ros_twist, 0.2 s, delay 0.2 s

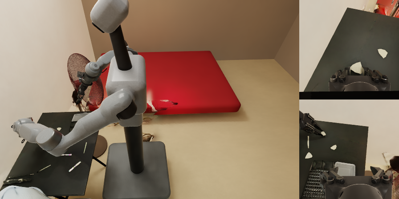R 407 -200 167, 55 11 -83, 18 -98 -2, 89. L 624 19 30, 15 -43 -89, -95 -32 0, 35. Camera -95 801 1113, -3 -72 -69, -100 4 0

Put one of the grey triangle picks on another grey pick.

right_twist: {linear: {x: 0.000, y: 0.000, z: 0.000}, angular: {x: 0.00, y: 0.00, z: 0.00}}
right_gripper: {position: 0.089}
left_twist: {linear: {x: -0.213, y: 0.097, z: 0.009}, angular: {x: 0.05, y: -0.03, z: 0.82}}
left_gripper: {position: 0.030}
